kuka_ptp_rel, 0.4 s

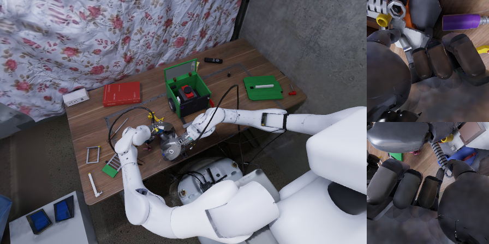R joints -20 -6 -62 -92 -91 49 30, 377 248 54, 56 4 -83, 3 -100 -2, 10, tips -57 -152 228, -58 -171 227, -25 -142 141, -5 -144 132, 11 -151 128. L joints 36 49 26 -76 24 -49 -44, 439 199 30, -40 -9 -91, 82 -48 -31, 0, tips -62 159 209, -64 169 214, -35 149 126, -22 154 116, -3 163 109. Camera 30 341 963, 46 -23 -86, -45 -89 0

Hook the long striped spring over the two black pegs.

R: PTP_REL {A1 -0.11, A2 -0.24, A3 -0.18, A4 0.16, A5 -0.40, A6 -0.18, A7 -0.59}
R: GRIP(0.0)
